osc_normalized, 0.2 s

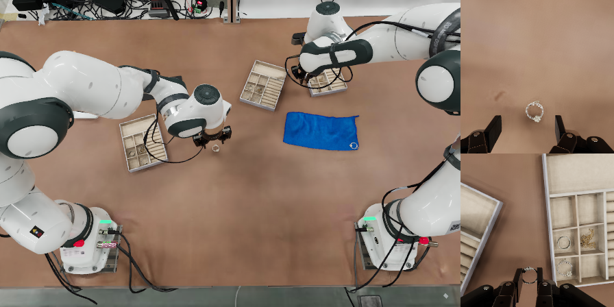R 575 -292 68, -1 -4 -100, 10 -99 4, 21. L 303 85 47, 1 1 -100, 26 -97 -1, 68. Camera -113 14 1035, 35 1 -93, -1 -100 -1

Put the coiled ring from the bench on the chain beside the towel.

[0.109, -0.246, 0.001, 0.001, 0.003, 0.047, 1.00, 0.000, 0.004, -0.042, 0.000, 0.000, 0.000, -0.53]
